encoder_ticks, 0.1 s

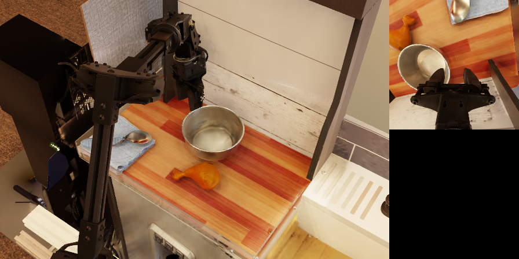R joints 19 37 -17 -7 78 40, 388 115 67, -6 -14 -99, 35 92 -15, 35. Camera -174 -297 775, 54 38 -75, 58 -82 0
2263,2464,1851,1972,2931,2509,35

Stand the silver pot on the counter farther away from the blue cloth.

2248,2476,1835,1963,2943,2491,36
